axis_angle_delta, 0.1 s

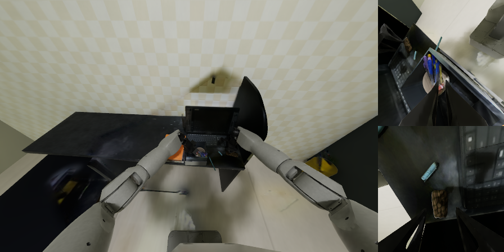R 672 -297 67, 1 0 -100, 96 -29 1, 61. L 609 -2 109, -16 -60 -78, -61 68 -40, 14. Base. Camera 156 59 843, 72 0 -70, 0 -100 0

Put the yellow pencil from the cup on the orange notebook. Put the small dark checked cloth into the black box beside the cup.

right position: -0.2 0.0 -0.7; rotation: -0.23 0.97 0.06 0.2; gripper: 6.2
left position: 0.0 -0.1 -0.3; gripper: 1.5
base: 0.0 0.0 0.0
